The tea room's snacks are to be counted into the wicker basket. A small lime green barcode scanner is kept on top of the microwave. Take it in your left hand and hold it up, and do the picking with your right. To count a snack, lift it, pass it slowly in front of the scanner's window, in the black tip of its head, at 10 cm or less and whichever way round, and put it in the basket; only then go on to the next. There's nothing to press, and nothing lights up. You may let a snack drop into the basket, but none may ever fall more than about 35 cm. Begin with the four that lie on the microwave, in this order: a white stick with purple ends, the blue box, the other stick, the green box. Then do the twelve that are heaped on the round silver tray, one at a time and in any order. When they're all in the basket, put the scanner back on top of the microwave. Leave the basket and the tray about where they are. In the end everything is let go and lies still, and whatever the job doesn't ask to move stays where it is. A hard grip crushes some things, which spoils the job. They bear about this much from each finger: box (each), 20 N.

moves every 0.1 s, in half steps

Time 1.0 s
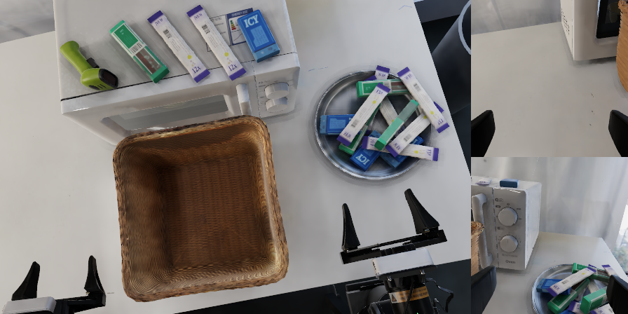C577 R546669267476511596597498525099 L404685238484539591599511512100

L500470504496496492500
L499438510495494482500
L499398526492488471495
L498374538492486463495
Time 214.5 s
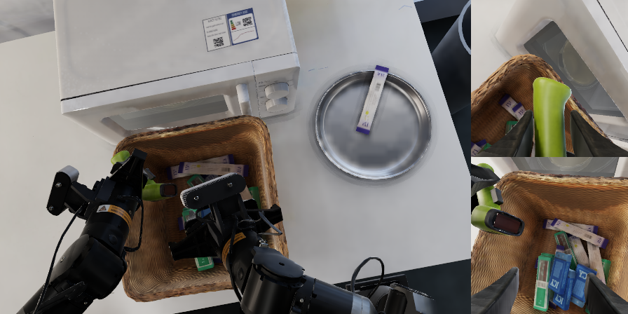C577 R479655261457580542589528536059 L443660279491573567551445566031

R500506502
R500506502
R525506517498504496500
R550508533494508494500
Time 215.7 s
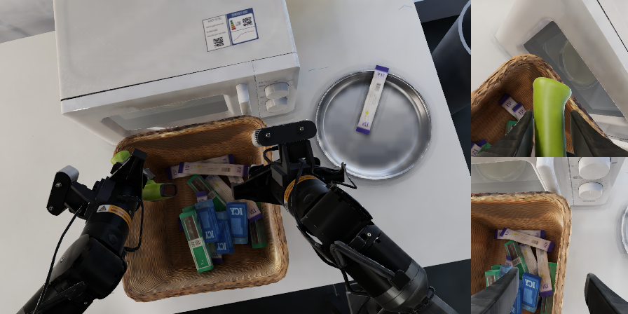C577 R505658280471587541596523518059 L443660279491573567551445566031

R574522538484514493500
R572524540484512493500
R568530542484512493500
R566536544482512491500
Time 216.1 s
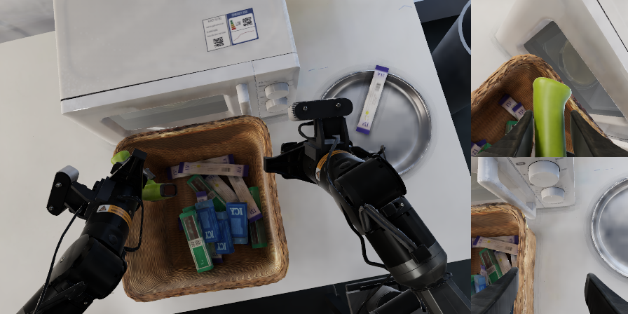C577 R516660286477589539597520510059 L443660279491573567551445566031

R562536544484514493500
R562536546484514493500
R561538548484514495500
R557538547484514495500
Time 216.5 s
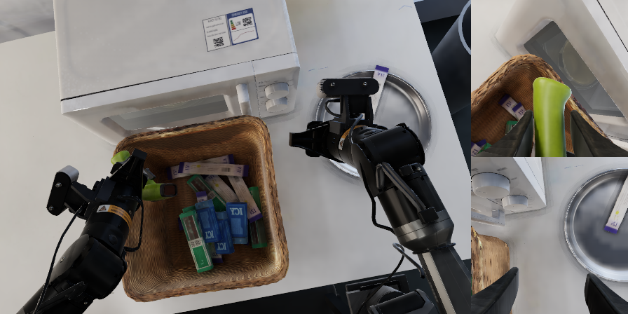C577 R528667295486593534599515499059 L443660279491573567551445566031

R556544545484514495500
R556546545486514495500
R553548547486514495500
R551550551488514495500
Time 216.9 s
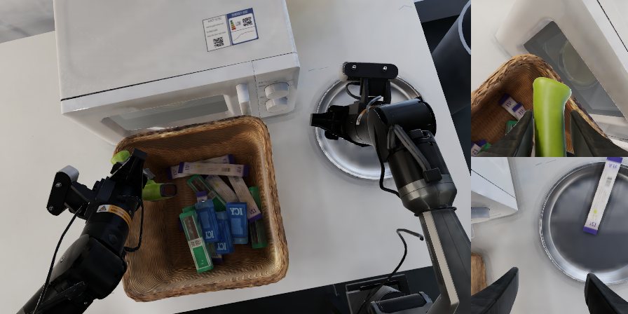C577 R538674302492596528599511490059 L443660279491573567551445566031

R551552553490516495500
R551552553490516495500
R553554553490516493500
R553554553490514493500
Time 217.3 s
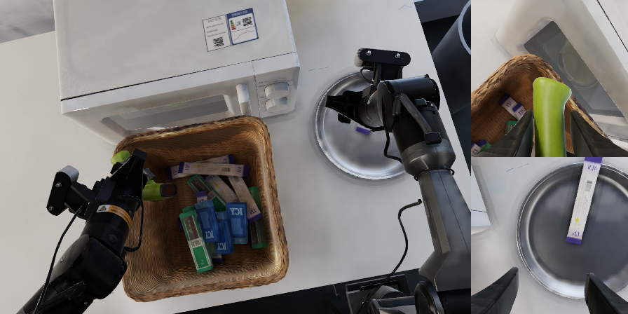C577 R546683310497597523598507482059 L443660279491573567551445566031

R551552549490514495500
R538538536494512498500
R530532532494510498500
R526528530496508498500
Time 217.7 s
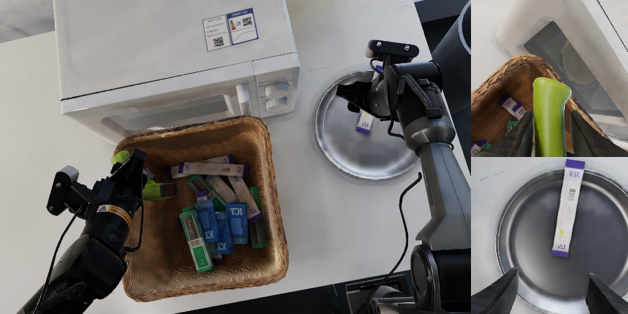C577 R552689315500598519597504477059 L443660279491573567551445566031

R526528528496508498500
R525526523496508498500
R521522519496508498500
R519518517496508498500
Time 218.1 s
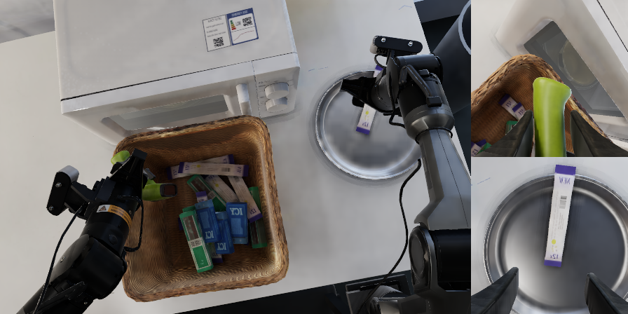C577 R555693318503598517597502474059 L443660279491573567551445566031

R517516517496508500500
R517516515496508500500
R515516513496506500500
R515516511496506500500
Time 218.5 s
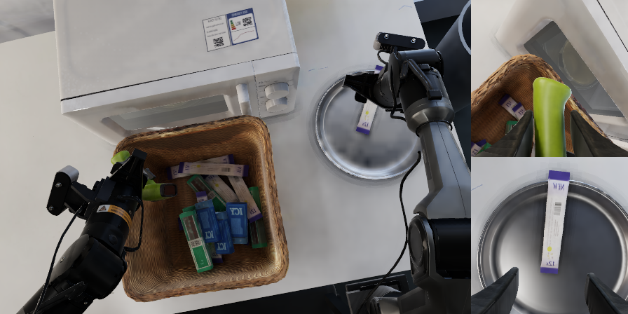C577 R557694321504599516596501472059 L443660279491573567551445566031

R512512507
R508508504
R506506502
R506504502
R506506502
R506506502
